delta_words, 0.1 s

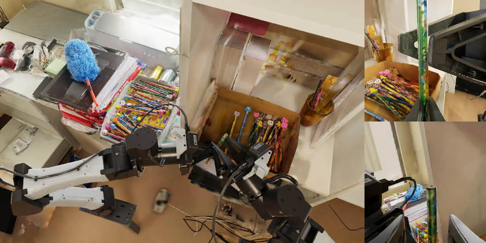R 103 514 245, -57 -18 80, 79 16 60, 39. L 92 566 249, 100 1 8, 8 -1 -100, 6. Camera 962, 2 86 51, 100 -2 0

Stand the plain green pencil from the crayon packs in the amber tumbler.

R right 2 up 18 near 4 tipaway 2 ccw 1 tipleft 3 close 39 L up 4 near 1 tipright 1 close 6
